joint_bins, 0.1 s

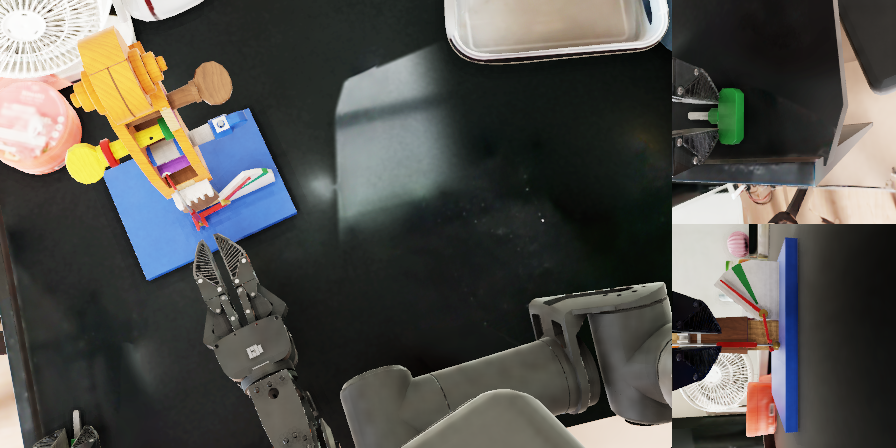R joints -12 -15 75 -111 153 -11 83, 362 71 91, 96 -3 -26, 3 100 0, 13. L joints -80 99 -113 -139 -87 -38 -30, 248 312 22, 32 -12 -94, 34 94 0, 25. Camera 190 1 928, 16 -8 -98, -46 -89 0

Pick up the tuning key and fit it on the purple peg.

128 128 128 128 128 128 128 31 128 126 127 129 128 129 128 53
